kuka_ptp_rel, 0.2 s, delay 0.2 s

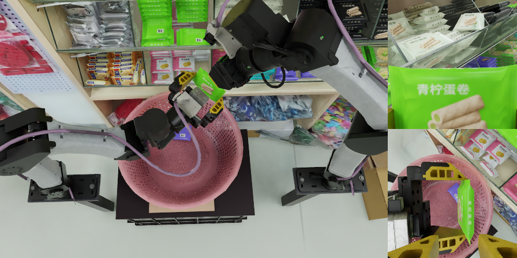R joints 62 101 131 -86 1 16, 182 -62 367, 27 48 -83, 74 -66 -14, 30. L joints -76 96 47 50 -32 14, 198 -32 254, 72 -69 2, -67 -71 -22, 84. Camera -173 -3 979, 34 1 -94, -3 -100 -2

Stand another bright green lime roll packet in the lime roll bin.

R: GRIP(31.1)
L: PTP_REL {A1 -0.12, A2 0.05, A3 0.17, A4 0.27, A5 -0.18, A6 0.09}
L: GRIP(80.4)
